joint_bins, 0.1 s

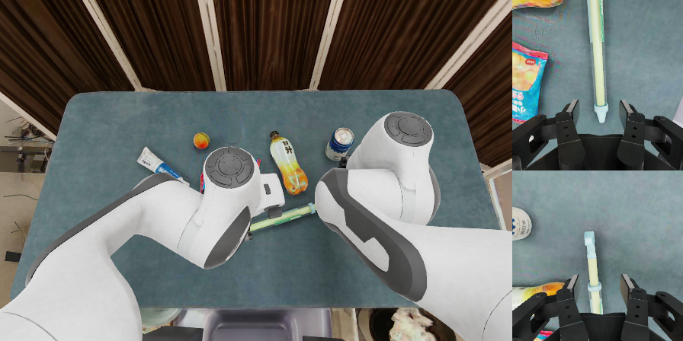R joints 4 -3 0 -145 0 142 32, 457 -220 158, 1 0 -100, -95 -30 -1, 47. L joints -5 -9 -25 -149 -6 141 3, 374 39 160, 0 0 -100, -95 -30 0, 48. Camera 220 -12 859, 38 3 -93, 7 -100 -1

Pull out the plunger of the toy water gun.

128 132 128 129 128 130 126 144 128 134 127 130 132 131 122 144
